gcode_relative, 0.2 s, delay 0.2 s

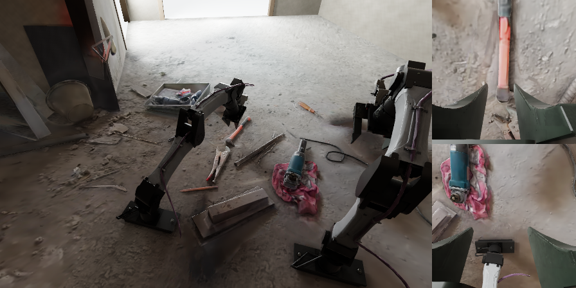R 273 -359 318, 46 0 -89, -2 -100 -1, 87. L 559 125 79, 47 -12 -88, -25 -97 0, 41. Camera -381 -52 790, 72 21 -66, 27 -96 0

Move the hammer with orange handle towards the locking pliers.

T2 G91 G1 X-0.3 Y0.7 Z0.7 A0.0 B0.0 C0.0 S41.0
